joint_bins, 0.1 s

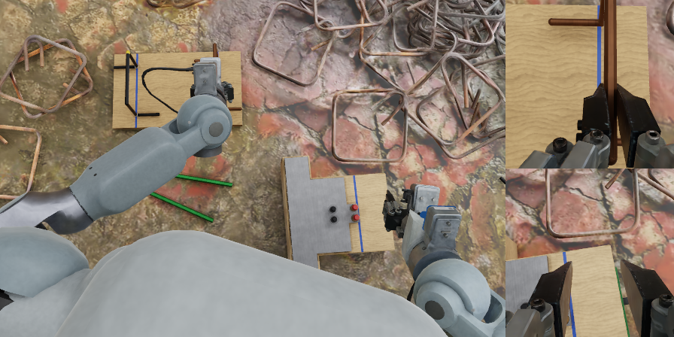R joints -67 14 -20 136 77 -16 45, 309 -209 266, 56 15 -82, 26 -96 0, 33. L joints 60 -61 5 -97 -71 24 -61, 464 229 128, 54 19 -82, 33 -94 0, 8. Camera 108 20 1174, 18 6 -98, 31 -95 0

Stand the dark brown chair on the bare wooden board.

128 128 128 128 128 128 128 87 128 128 128 130 128 127 131 0
